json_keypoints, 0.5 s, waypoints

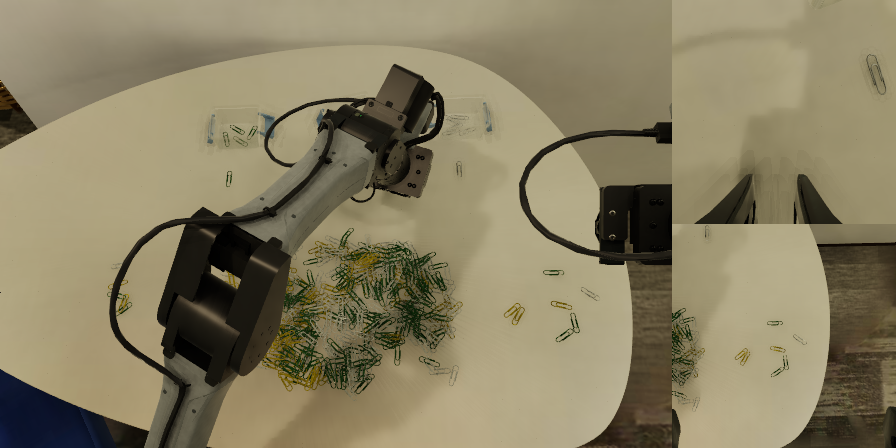R 273 -281 293, 43 -1 -90, -1 -100 0, 98. L 477 -58 45, 35 -24 -91, -36 -93 10, 22. Camera 3 -5 853, 44 4 -90, 2 -100 -4
{"right": {"points": [221.0, -279.5, 401.4, 273.4, -221.6, 292.8, 271.7, -339.6, 293.2]}, "left": {"points": [435.0, -29.7, 154.1, 469.1, -77.6, 47.4, 484.2, -38.9, 43.0]}}

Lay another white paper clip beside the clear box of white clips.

{"right": {"points": [220.9, -279.4, 401.4, 273.3, -221.3, 292.9, 271.6, -339.5, 293.2]}, "left": {"points": [393.6, 155.2, 186.0, 401.1, 123.3, 68.6, 431.4, 152.2, 70.2]}}
